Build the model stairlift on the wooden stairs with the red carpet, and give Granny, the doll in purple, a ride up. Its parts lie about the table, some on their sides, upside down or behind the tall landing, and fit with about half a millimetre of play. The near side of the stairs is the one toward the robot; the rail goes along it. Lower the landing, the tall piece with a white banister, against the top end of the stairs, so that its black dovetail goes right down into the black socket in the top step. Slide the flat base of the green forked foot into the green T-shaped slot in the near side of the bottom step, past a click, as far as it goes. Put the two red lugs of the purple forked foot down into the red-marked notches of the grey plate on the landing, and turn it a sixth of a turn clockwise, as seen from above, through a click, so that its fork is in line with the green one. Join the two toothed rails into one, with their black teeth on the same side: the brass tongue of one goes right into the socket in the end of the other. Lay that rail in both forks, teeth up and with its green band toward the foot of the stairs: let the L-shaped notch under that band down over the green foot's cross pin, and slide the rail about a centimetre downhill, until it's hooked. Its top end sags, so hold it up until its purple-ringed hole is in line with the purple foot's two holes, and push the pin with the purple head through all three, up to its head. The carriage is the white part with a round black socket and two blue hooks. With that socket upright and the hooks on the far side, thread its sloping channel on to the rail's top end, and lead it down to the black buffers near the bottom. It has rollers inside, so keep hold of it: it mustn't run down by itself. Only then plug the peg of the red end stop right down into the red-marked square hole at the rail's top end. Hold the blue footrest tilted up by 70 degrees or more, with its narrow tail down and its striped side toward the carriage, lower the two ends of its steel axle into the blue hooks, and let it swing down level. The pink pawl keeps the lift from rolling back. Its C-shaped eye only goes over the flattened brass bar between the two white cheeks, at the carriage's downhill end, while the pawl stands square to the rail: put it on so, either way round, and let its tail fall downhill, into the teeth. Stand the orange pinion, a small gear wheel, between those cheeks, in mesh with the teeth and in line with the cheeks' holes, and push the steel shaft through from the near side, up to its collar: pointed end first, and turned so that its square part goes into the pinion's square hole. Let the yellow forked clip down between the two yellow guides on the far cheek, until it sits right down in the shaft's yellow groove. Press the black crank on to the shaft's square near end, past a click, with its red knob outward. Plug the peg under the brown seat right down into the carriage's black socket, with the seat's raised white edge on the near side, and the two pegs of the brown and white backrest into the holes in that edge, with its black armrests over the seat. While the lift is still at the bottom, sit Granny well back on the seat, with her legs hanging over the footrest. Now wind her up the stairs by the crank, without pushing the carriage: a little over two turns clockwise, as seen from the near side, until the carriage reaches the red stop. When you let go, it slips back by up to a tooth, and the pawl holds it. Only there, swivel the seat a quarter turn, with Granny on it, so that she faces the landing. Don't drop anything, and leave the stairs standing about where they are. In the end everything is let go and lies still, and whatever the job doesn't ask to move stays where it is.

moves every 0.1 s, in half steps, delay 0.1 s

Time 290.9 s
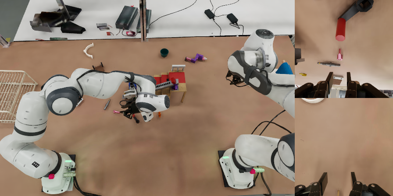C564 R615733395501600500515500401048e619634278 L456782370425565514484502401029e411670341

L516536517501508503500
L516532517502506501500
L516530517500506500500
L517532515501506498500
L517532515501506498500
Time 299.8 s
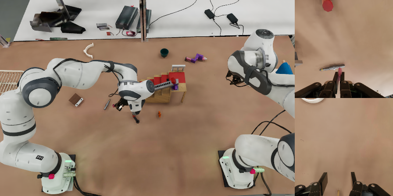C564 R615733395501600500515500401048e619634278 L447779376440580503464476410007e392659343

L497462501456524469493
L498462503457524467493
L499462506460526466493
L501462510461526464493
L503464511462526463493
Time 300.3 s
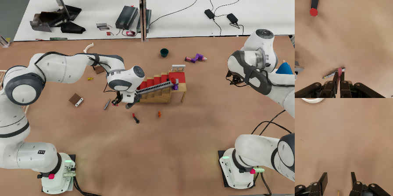C564 R615733395501600500515500401048e619634278 L447773377457590489443464426007e379654343

L504464512465526462493
L504464516466526460493
L506466518467528459493
L508468521468528457493
L512470523470528454493
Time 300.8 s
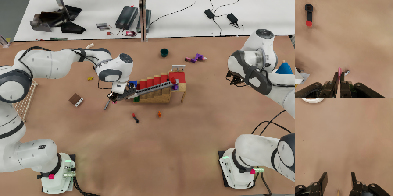C564 R615733395501600500515500401048e619634278 L446769380474594477424465445007e368653343

L515474525471526452493
L519480526470526449493
L524484526471526447493
L526486527469526446493
L529488529471526443493
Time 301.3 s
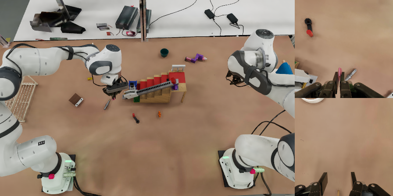C564 R615733395501600500515500401048e619634278 L445767384490594469409478464007e358655345

L530486535473524441493
L532482540474524439493
L531478545475522438493
L532476548477522437493
L531476549478522435493
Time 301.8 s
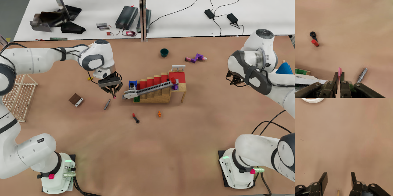C564 R615733395501600500515500401048e619634278 L446768388507591460402498480007e349663350

L530476551481520435493
L529476553484520434493
L527476556485518432493
L529478557487518433493
L525478548488512446493
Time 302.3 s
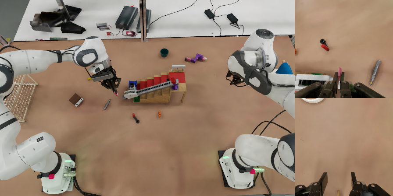C564 R615733395501600500515500401048e619634278 L448768394526583451404527495007e340675355

L527486537490506459493
L526490527491504469493
L523492523493502473493
L522494525494502475493
L519492526495500478493
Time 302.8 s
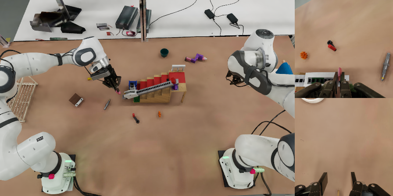C564 R615733395501600500515500401048e619634278 L450770397536577447409542499007e336684358

L519496526495500481493
L519500526496498484493
L519504526495498485493
L517502526497498486493
L514500527496498488493
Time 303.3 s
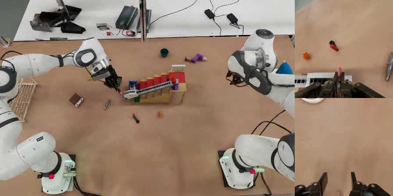C564 R615733395501600500515500401048e619634278 L452771397538575447411545499007e336686359

L511496528496498488493
L508494529496498488493
L508494529496498488493
L507494527496498488493
L507496523496500488493
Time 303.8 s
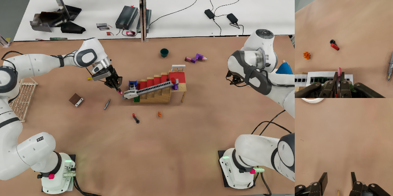C564 R615733395501600500515500401048e619634278 L453771399540575447411546499007e336688360

L506496513496500491493
L503496502496500495493
L502494497
L500492496
L498490496
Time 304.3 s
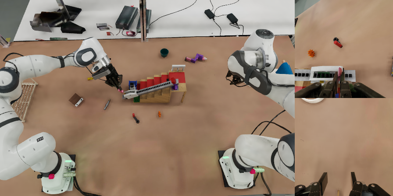C564 R615733395501600500515500401048e619634278 L454772400544572446414550497007e336691361

L497492498
L496496500
L493500500
L493502500
L493502500
L493502500
L493502500
L493502500
L493502500
L493502500
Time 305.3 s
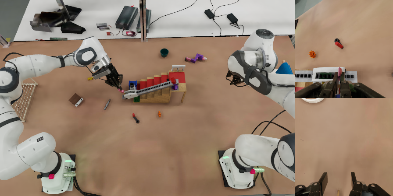C564 R615733395501600500515500401048e619634278 L454770400543572446414550497007e336691361

L494500499
L498500496
L500500496
L500500496
L501502494
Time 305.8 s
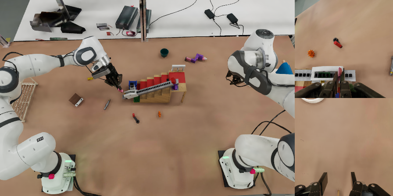C564 R615733395501600500515500401048e619634278 L454770401543573446413549498007e336690361

L500502496
hold
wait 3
L505502499
L509506496
L512508496
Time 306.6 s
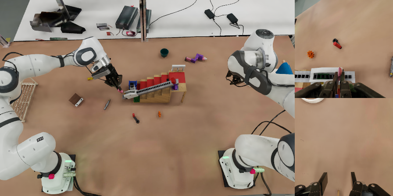C564 R615733395501600500515500401048e619634278 L453771400542572445413549498007e336690361

L513512498
L513512501
L512512503
L513510506
L513508506
